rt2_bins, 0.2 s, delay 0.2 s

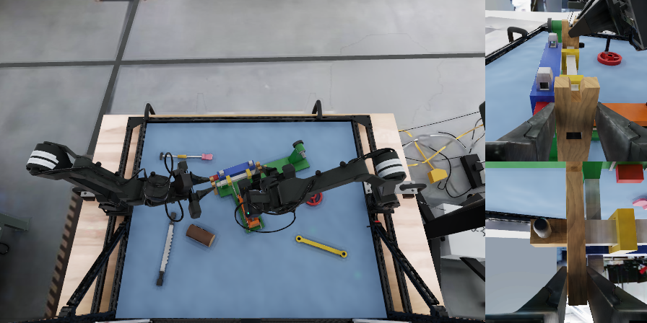R 86 -37 140, 81 29 -50, -34 94 0, 12. L 35 127 129, 33 -91 -26, -94 -34 0, 28. Camera -301 10 1031, 42 1 -91, 0 -100 -1

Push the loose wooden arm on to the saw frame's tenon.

0 128 128 128 128 128 128 255 128 126 128 128 128 128 255
